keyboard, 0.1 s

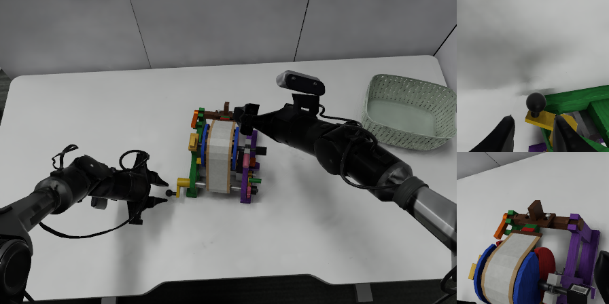R 52 631 375, -47 63 61, 85 51 13, 99. L -164 793 282, 46 87 18, 7 -24 97, 25. Camera 861, -2 90 43, 100 2 0

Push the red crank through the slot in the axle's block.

L> f1 x1
